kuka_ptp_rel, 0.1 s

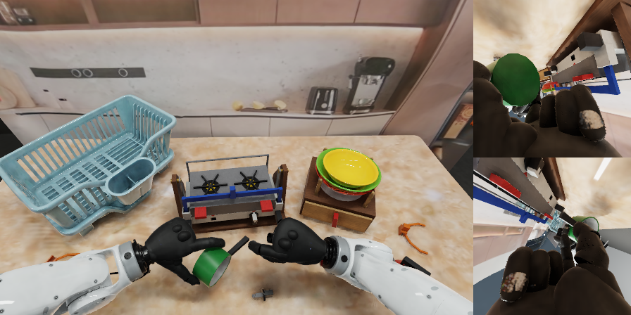R joints -73 -47 39 -77 -94 -16 -66, 356 -49 122, 3 74 -67, -27 -64 -72, 24, tips -4 -135 184, -6 -164 184, -10 -140 106, 3 -137 95, 18 -130 87. L joints 54 -31 -4 -97 54 0 36, 350 77 93, -15 -62 -77, 77 -56 30, 76, tips -32 105 187, -27 202 187, -15 141 92, 4 140 85, 17 139 82. Camera 92 -13 692, 70 2 -71, 2 -100 -1

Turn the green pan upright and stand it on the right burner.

R: PTP_REL {A1 -1.30, A2 -0.55, A3 0.22, A4 -0.38, A5 2.78, A6 -1.54, A7 0.56}
R: GRIP(29.3)
L: PTP_REL {A1 0.63, A2 -0.34, A3 -0.36, A4 1.01, A5 -3.23, A6 -1.92, A7 0.64}
L: GRIP(62.1)
